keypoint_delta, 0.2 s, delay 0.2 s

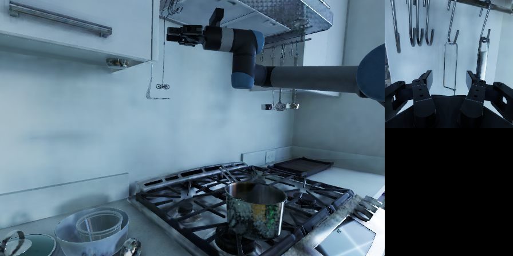R -75 -238 708, -99 -1 -16, -16 0 99, 52. Camera 371, 0 8 100, 100 -4 0

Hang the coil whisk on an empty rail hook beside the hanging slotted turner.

R528500507501500495500500504
